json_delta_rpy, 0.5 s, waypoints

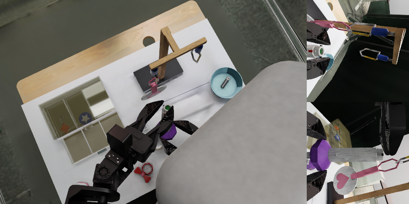R 198 -2 152, 83 51 -21, 42 -84 -35, 66. L 251 -20 285, 42 -83 -36, -83 -51 23, 26. Camera 157 65 1023, 16 -8 -98, -44 -90 0

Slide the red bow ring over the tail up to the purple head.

{"right": {"position": {"x": 0.0, "y": 0.3, "z": 0.2}, "rotation": {"roll": -0.1, "pitch": 0.0, "yaw": 0.1}, "grip": 0.27}, "left": {"position": {"x": -12.8, "y": 22.8, "z": 8.6}, "rotation": {"roll": 0.1, "pitch": 0.0, "yaw": -0.1}, "grip": 0.33}}
